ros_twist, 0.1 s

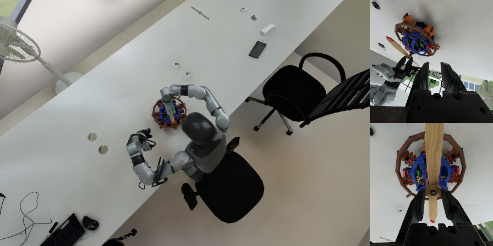R 327 -28 167, -1 3 -100, 43 90 2, 30. L 286 167 201, 37 -54 -76, 51 80 -32, 22. Camera -76 196 1235, 23 -20 -95, -68 -74 -1

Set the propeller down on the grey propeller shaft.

right_twist: {linear: {x: -0.001, y: 0.000, z: -0.010}, angular: {x: 0.00, y: 0.00, z: 0.00}}
right_gripper: {position: 0.000}
left_twist: {linear: {x: 0.000, y: 0.000, z: 0.000}, angular: {x: 0.00, y: 0.00, z: 0.00}}
left_gripper: {position: 0.022}
